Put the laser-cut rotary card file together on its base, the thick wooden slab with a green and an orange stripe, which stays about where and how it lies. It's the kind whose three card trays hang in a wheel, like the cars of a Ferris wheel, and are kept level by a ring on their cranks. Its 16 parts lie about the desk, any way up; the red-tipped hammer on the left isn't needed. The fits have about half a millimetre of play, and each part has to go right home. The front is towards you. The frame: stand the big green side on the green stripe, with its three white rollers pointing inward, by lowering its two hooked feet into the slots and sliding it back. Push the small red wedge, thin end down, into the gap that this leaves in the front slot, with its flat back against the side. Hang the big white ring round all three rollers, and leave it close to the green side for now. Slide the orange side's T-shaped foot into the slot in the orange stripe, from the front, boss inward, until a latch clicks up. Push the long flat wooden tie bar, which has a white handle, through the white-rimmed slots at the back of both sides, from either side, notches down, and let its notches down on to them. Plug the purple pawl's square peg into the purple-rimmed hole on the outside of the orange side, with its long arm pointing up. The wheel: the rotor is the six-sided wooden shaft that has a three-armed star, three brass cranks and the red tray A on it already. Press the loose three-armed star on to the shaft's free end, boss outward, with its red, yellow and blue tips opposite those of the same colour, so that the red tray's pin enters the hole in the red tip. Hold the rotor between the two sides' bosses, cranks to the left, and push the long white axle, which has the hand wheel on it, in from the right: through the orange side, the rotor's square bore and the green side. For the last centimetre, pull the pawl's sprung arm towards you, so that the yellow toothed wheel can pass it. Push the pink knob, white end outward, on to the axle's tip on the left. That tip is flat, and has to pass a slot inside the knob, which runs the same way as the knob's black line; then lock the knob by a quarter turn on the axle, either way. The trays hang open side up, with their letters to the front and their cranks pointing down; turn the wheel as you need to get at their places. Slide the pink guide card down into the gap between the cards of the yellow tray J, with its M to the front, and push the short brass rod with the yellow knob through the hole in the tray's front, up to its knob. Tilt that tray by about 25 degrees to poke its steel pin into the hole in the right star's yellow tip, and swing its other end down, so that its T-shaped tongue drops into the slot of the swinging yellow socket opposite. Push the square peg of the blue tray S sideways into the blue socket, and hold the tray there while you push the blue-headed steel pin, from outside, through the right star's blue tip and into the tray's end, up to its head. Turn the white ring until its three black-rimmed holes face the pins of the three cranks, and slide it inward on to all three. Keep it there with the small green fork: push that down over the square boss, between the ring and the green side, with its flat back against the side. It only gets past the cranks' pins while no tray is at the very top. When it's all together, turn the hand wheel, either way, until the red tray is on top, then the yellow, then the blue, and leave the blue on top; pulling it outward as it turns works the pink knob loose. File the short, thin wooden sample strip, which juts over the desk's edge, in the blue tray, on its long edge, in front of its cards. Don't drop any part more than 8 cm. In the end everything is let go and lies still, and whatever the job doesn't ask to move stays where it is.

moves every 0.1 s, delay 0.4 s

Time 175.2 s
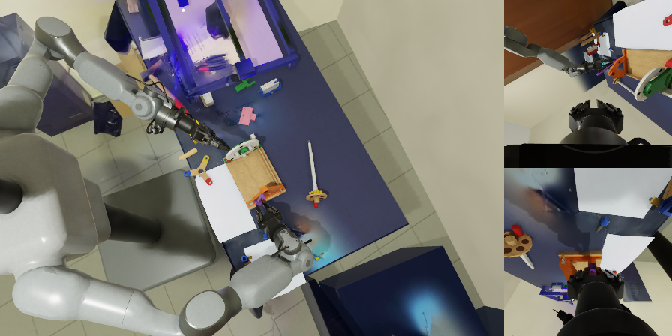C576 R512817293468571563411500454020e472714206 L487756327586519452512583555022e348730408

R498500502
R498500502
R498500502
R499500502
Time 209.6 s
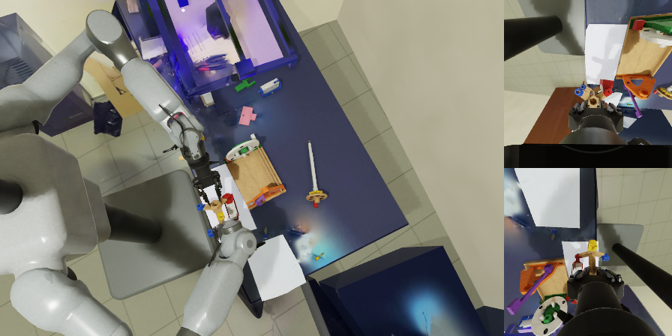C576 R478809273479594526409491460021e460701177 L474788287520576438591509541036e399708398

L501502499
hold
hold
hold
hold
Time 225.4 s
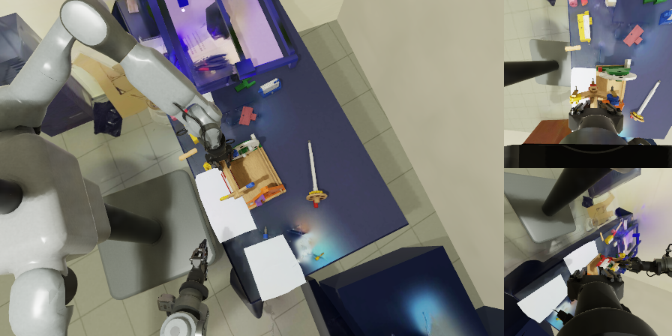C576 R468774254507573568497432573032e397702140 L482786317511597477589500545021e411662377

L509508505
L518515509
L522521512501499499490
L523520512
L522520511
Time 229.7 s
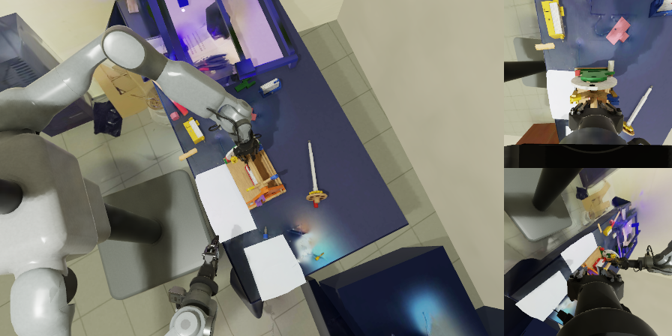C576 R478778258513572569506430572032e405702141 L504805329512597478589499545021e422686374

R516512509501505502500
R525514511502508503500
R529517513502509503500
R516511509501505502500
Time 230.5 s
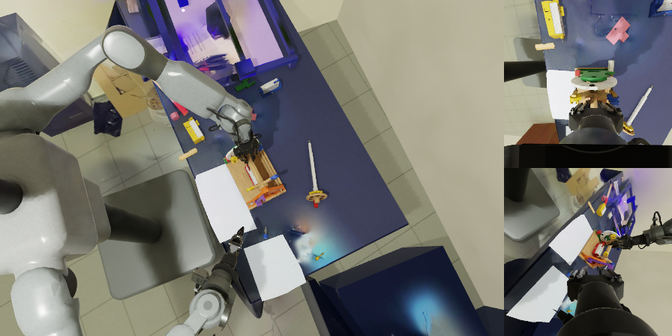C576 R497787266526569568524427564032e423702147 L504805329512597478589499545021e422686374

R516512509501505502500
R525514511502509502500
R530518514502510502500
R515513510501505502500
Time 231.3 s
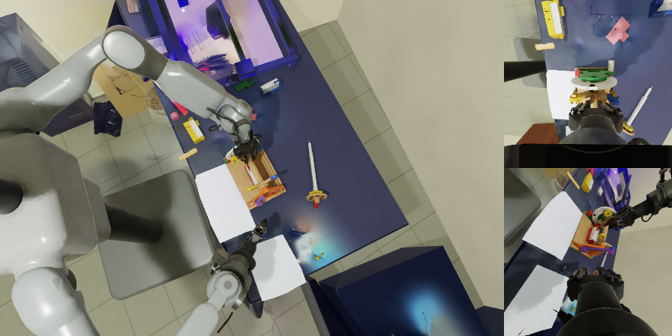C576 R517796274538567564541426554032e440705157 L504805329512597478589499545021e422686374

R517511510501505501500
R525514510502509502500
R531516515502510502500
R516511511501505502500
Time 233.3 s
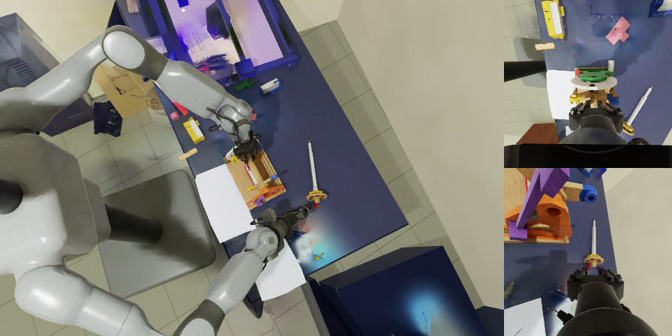C576 R560817291558567546567428519032e465723192 L504805329512597478589499545021e422686374

R505503503500502500500
R505503502500502500500
R504503503501502501500
R503502501
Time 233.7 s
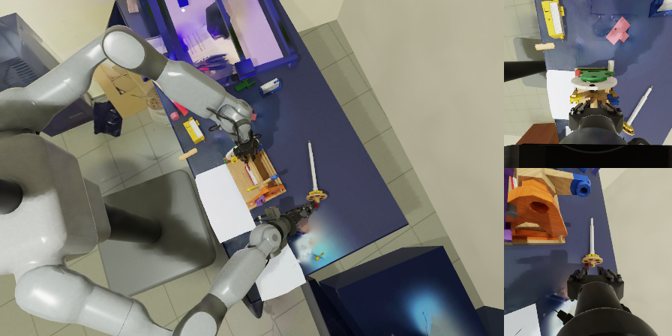C576 R563819293559567545568429516032e466724195 L504805329512597478589499545021e422686374

hold
hold
hold
hold
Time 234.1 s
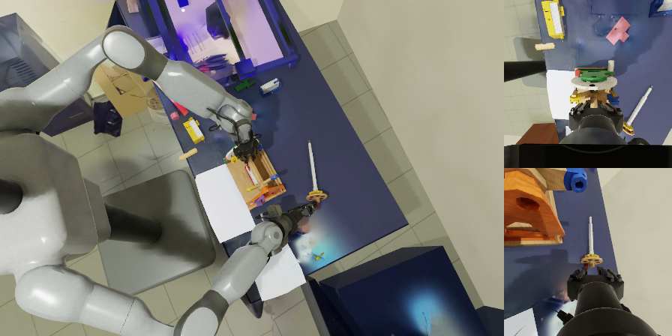C576 R565820293560567544569429514032e467725198 L504805329512597478589499545021e422686374

R504505503
R508509506
R508511507
R506509506
R504506504
R504504503
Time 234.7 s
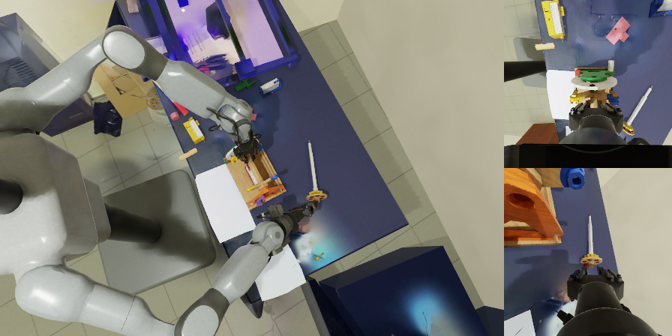C576 R567822294560567544569429513032e467726200 L504805329512597478589499545021e422686374

R504504503
R504505503
R503505503
R503505504
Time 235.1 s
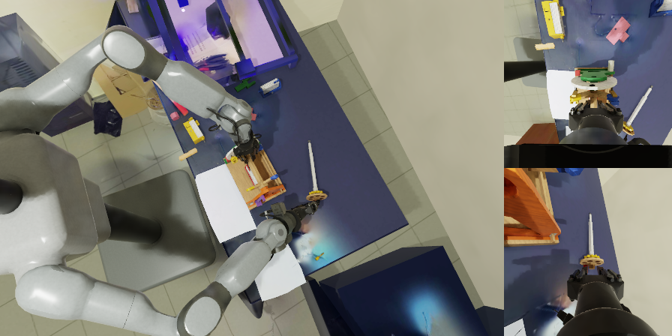C576 R569824296560567544569429514032e468728204 L504805329512597478589499545021e422686374

R503504503
R501502502500500500467
R500501500500500500467
R500500500500500500478
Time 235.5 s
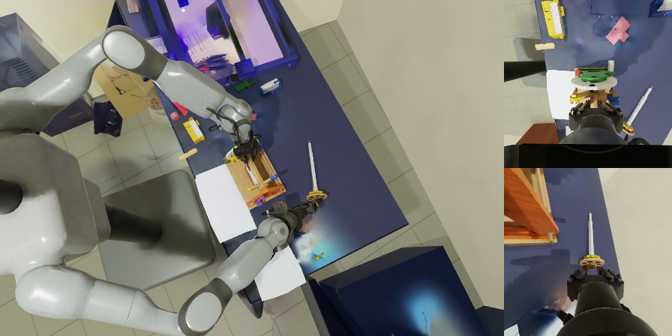C576 R570826297560567544569429513032e468729206 L504805329512597478589499545021e422686374

R500500500500500500482
R500500500500500500482
R500500500500500500482
hold
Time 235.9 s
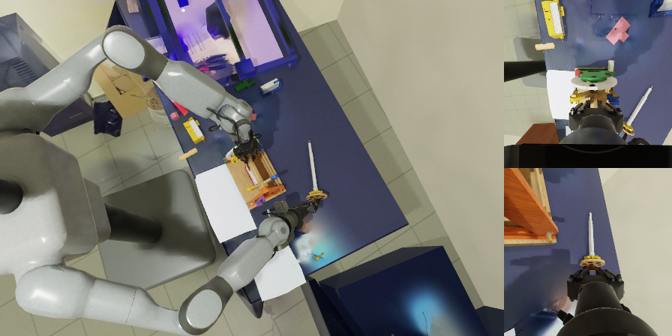C576 R571826297560567544569429514019e468730207 L504805329512597478589499545021e422686374

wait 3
R500486497
R501472494
R504472481502498500490
R506481469503497501490
R507491459502498501490
R507492460502498501490
R505493461502497501490
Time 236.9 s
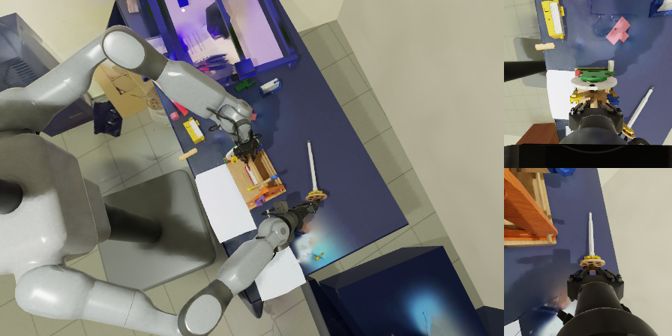C576 R570820296558567546570430514019e468727202 L504805329512597478589499545021e422686374

R506493460502498501490
R508494457502498501490
R507494458502498501490
R507494458502499501490
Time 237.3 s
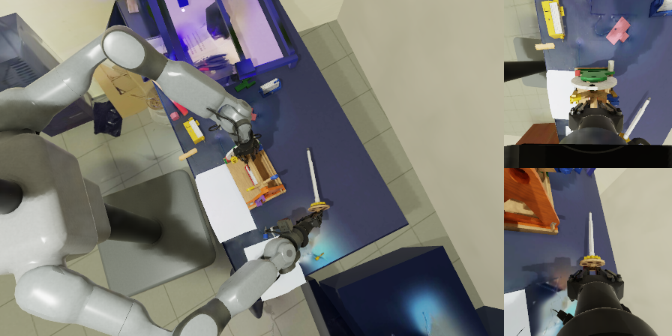C576 R571818284554567551571431515019e466723194 L504805329512597478589499545021e422686374

R505494460502498502490
R505494459502498502490
R507494459502498501490
R500492461503497500490
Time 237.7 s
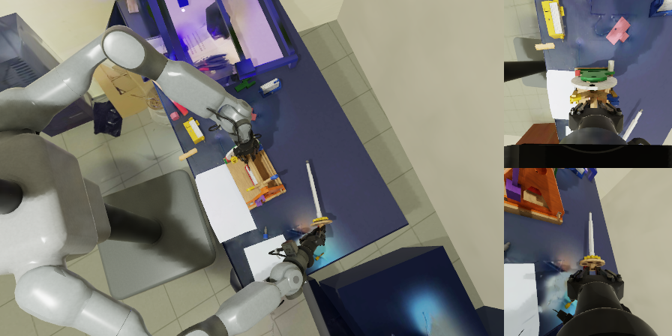C576 R572816269551566556571432516019e463721186 L504805329512597478589499545021e422686374

R494491461502495500490
R492492463502495501490
R486490470501494499490
R477488480501493498490
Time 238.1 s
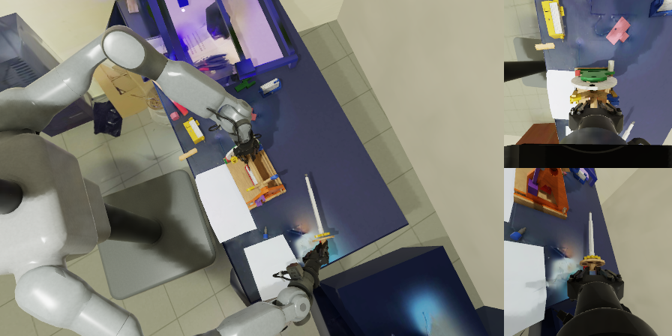C576 R572813254545564562572433517019e460720181 L504805329512597478589499545021e422686374

R473488485501492498490e482495476
R484490490501495498490e487499484
R487492494501497499490
R484493499500496499490
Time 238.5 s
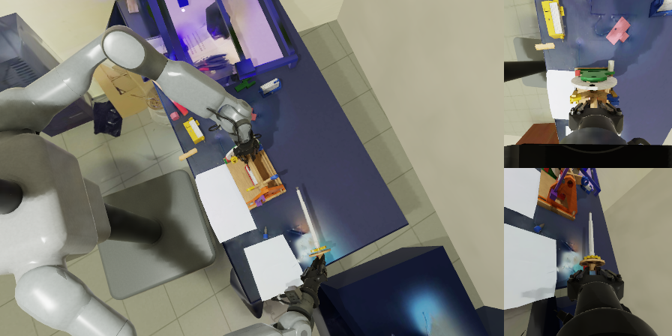C576 R567810244540563567570432522019e457719176 L504805329512597478589499545021e422686374

R484493498500495498490
R488492498500496498490
R491495497
R493495499501498499490
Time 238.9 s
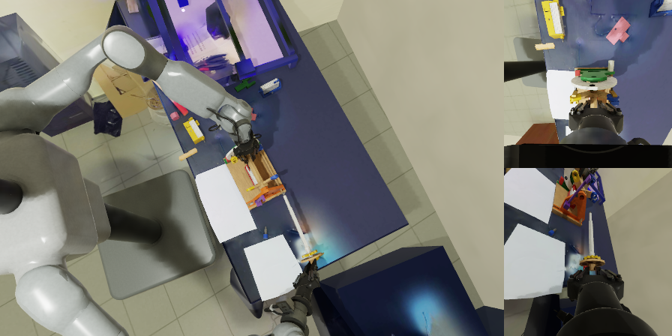C576 R559807241536562570567431527019e452717169 L504805329512597478589499545021e422686374

R494496499
R494497498500498499490
R493497499
R494497499500498499490
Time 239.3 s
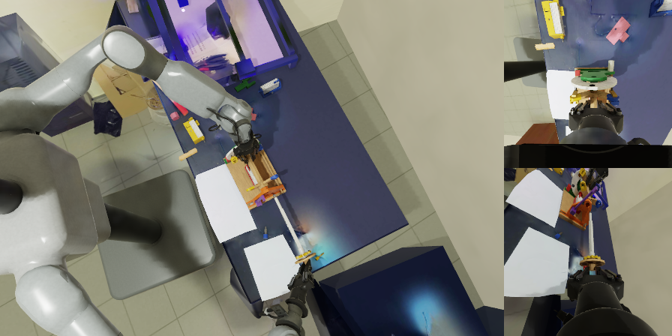C576 R554805241533561572565430530019e449715166 L504805329512597478589499545021e422686374

R496497500
R498498500
R499498500
hold
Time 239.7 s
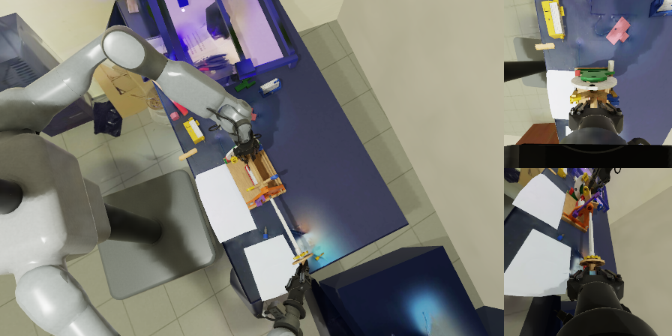C576 R552804240532561573563429532019e448715165 L504805329512597478589499545021e422686374

hold
hold
hold
R498499507
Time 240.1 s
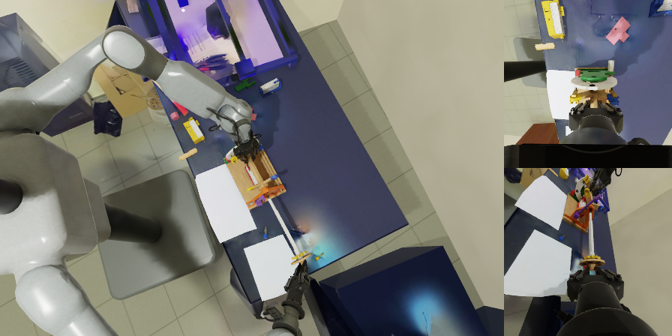C576 R551804240532561573563429532019e447714164 L504805329512597478589499545021e422686374

R494499514
R491499519
R491499517
R494499510
R496499508
R497499507
R495499509 Le498505504
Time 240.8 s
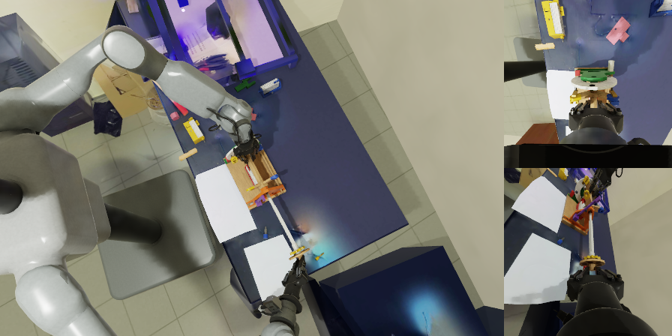C576 R549803245532561573563429532019e447714164 L504805329512597478589499545021e422686374

R496500507 Le498506505
R497500505
R497500505
R497500506
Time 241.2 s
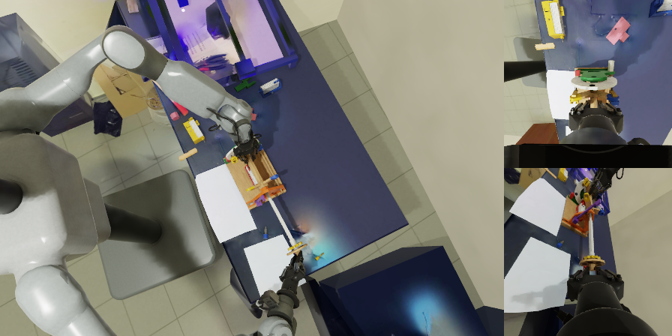C576 R547803249532561573563429532019e447714163 L504805329512597479589499545021e422686374

R497500506
R498500504
R499500502
hold
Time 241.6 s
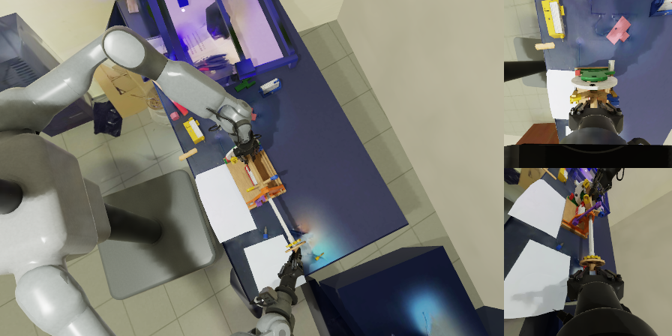C576 R546803251532561573562429532019e446714163 L504805328512597478589499545021e422687375

hold
hold
R496500506
R493500512
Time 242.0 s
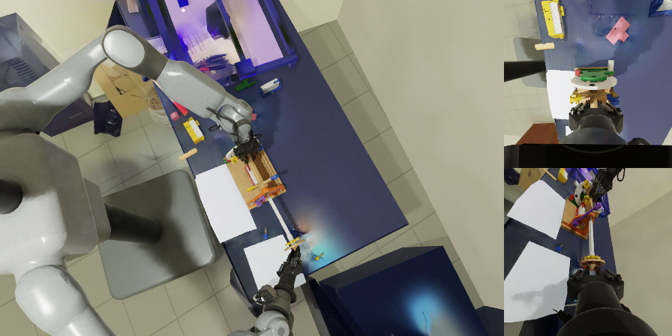C576 R545803252532561573562429532019e446714163 L504805329512597478589499545021e422687375

R491499516
R492500514
R495500510
R496500507
R496500507
R496500507
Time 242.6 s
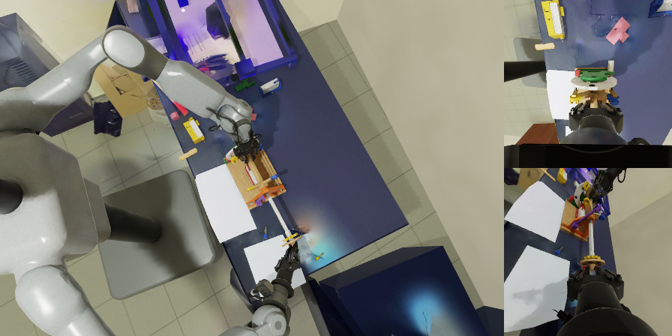C576 R543803257532561573562429532019e446714163 L504805329512597478589499546021e422687375

R496500506
R497500505
R497500505
R497500506
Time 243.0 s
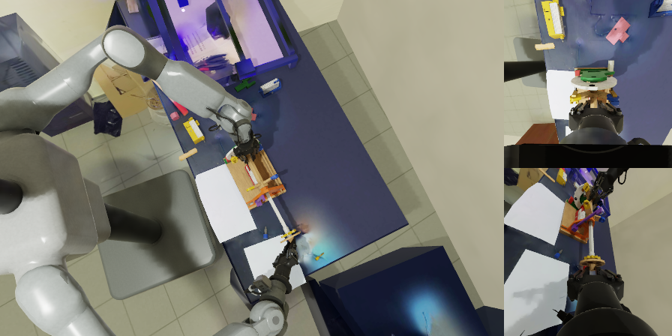C576 R542803259532561573562429532019e446714163 L504805329512597478589499546021e422687375

R497500505
R498500503
hold
hold
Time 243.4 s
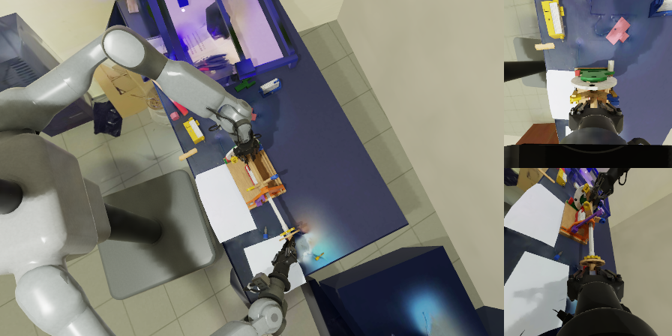C576 R541803261532561573562429532019e446714163 L504805329512597478589499545021e422687375

hold
L500500500500500500506
hold
hold
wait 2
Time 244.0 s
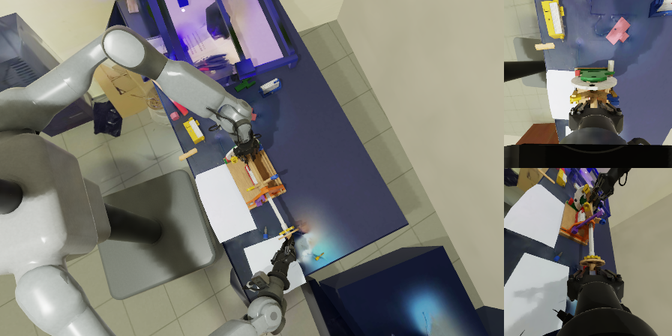C576 R540803261532561573562429532019e446714163 L504805329512597478589499545021e422687375

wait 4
R495500509
R491500517
R488500522
R488500522
R488500522
R488500521
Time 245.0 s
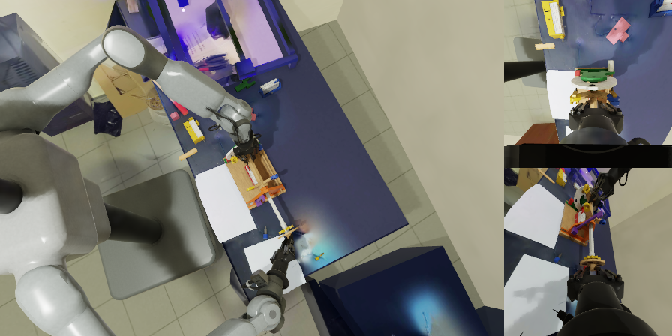C576 R539803265532561573562429532019e447714163 L504805329512597478589499546021e422687375

R489500521
R489500521
R491500516
R493500511
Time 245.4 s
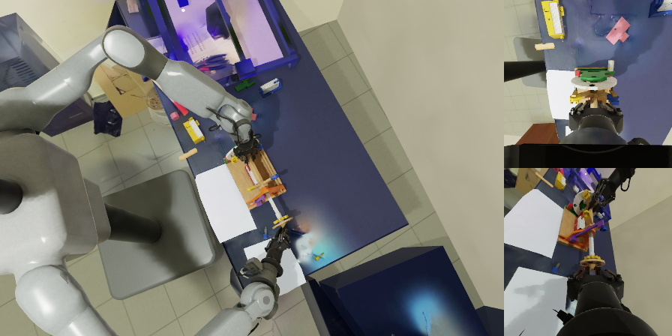C576 R535803272532561573562429532019e447714164 L504805329512597478589499546021e422687375

R496500507
R497500506
R497500506
R497500506
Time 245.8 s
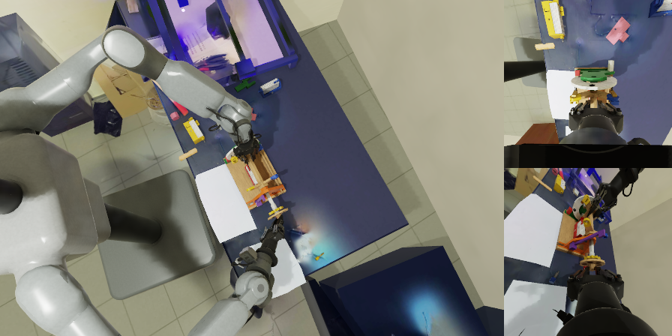C576 R531803280532561573562429532019e449715165 L504805329512597478589499546021e422687375

R497500505
R498500505
R497500507
R495500509
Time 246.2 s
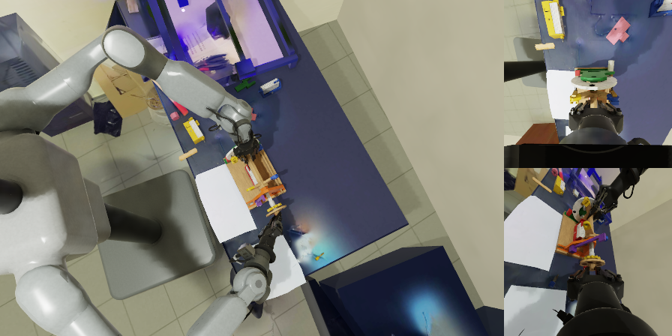C576 R529803283532561573562429532019e449715166 L504805329512597478589499545021e422687375

R495500510
R496500508
R497500506
R498500503
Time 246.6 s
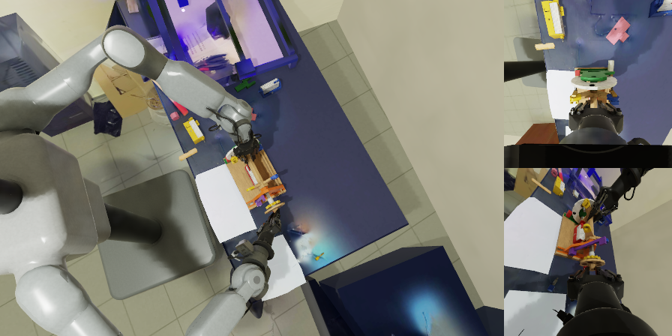C576 R528803285532561573562429532019e450716167 L504805329512597478589499545021e422687375

R498500503
R498500504
R498500506
R498500505
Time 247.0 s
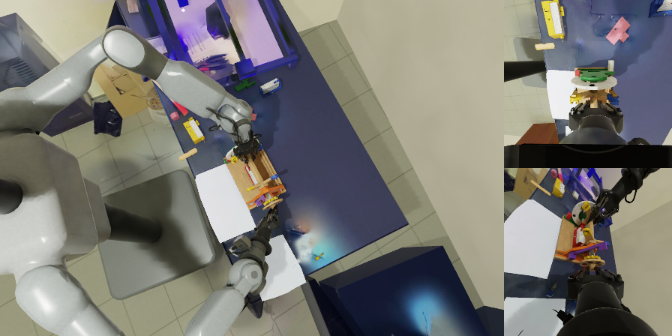C576 R526803288532561573562429532019e451716167 L504805329512597478589499545021e422687375

R499500502
hold
hold
hold
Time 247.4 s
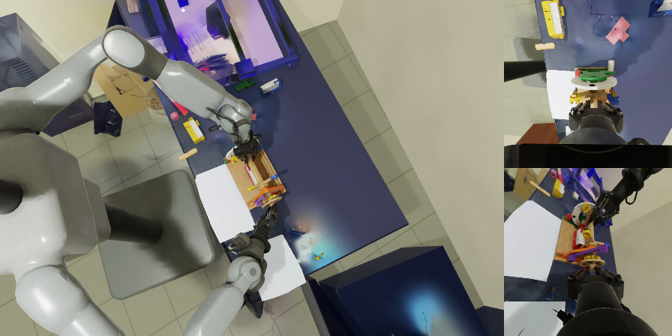C576 R525803290532561573562429532019e451716168 L504805329512597478589499545021e422687375

L500500500500500500514
hold
L500500500500500500505
hold
hold
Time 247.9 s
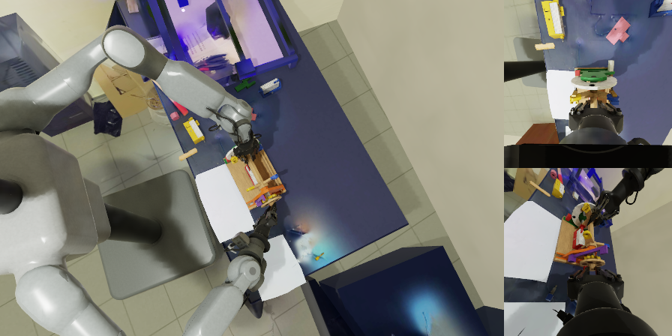C576 R525803290532561573562429532019e451717168 L504805329512597478589499545022e422687375

hold
hold
hold
L498485503
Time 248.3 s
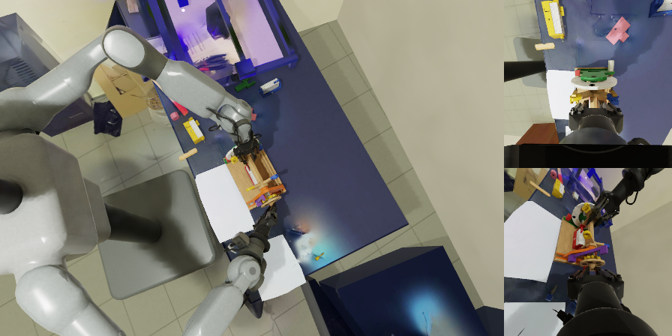C576 R525803290532561573562429532019e451717168 L504805329512597478589499545030e422687376

L496471507
L497461510
L496462509
L497478504
L499493502
L498502500
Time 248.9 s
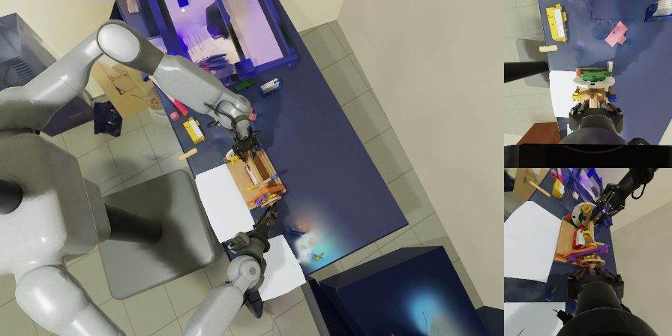C576 R525803290532561573562429532019e451717168 L503796331512597478589499545029e419682377

L498502501
L499501501
hold
hold
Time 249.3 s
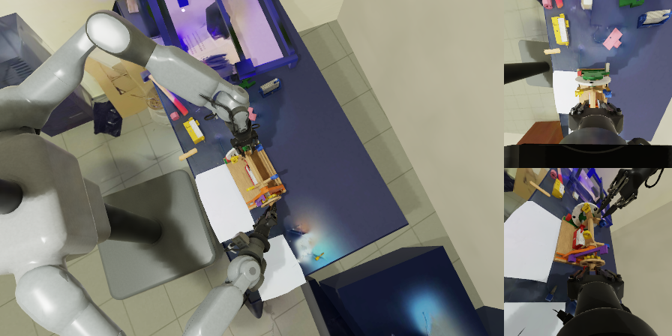C576 R525803290532561573562429532019e451717168 L503790332512597478589499545029e417678379

hold
L504499491494496497495
L508497481488492494495
L508496476485492493492
L508495473485493493492
L508495474485492493492
L508495474485492493492
L508495474485492493492
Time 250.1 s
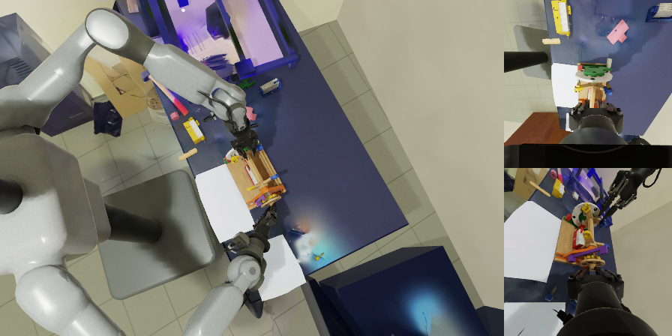C576 R525803290532561573562429532019e451717168 L505790328519593469585500552025e414681383

L508495473485492493494
L507495474486492493495
L507495474486492493495
L507495476486493493495
